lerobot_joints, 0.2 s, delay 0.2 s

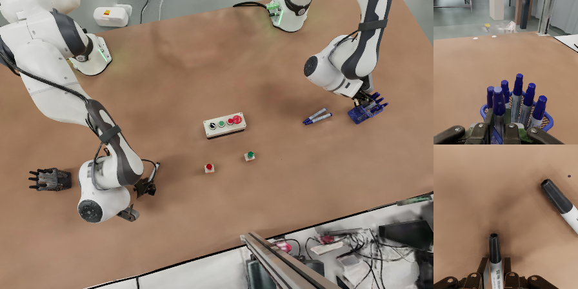R joints 17 55 -11 -72 25 109 34, 659 -350 16, -28 20 -94, -58 -82 0, 22. L joints -26 21 16 -131 83 124 -150, 559 632 121, 34 82 -47, 93 -35 5, 15. Camera 827 -93 951, -26 7 -96, 24 97 0
{"right_j1.pos": 16.5, "right_j2.pos": 54.9, "right_j3.pos": -10.5, "right_j4.pos": -71.9, "right_j5.pos": 25.0, "right_j6.pos": 109.1, "right_j7.pos": 34.0, "right_grip.pos": 25, "left_j1.pos": -26.1, "left_j2.pos": 20.8, "left_j3.pos": 16.0, "left_j4.pos": -130.8, "left_j5.pos": 83.3, "left_j6.pos": 124.5, "left_j7.pos": -149.6, "left_grip.pos": 17}

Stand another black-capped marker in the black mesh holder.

{"right_j1.pos": 16.7, "right_j2.pos": 55.0, "right_j3.pos": -10.5, "right_j4.pos": -71.9, "right_j5.pos": 25.0, "right_j6.pos": 109.3, "right_j7.pos": 34.1, "right_grip.pos": 0, "left_j1.pos": -25.9, "left_j2.pos": 21.5, "left_j3.pos": 16.0, "left_j4.pos": -130.4, "left_j5.pos": 83.5, "left_j6.pos": 124.7, "left_j7.pos": -149.9, "left_grip.pos": 29}
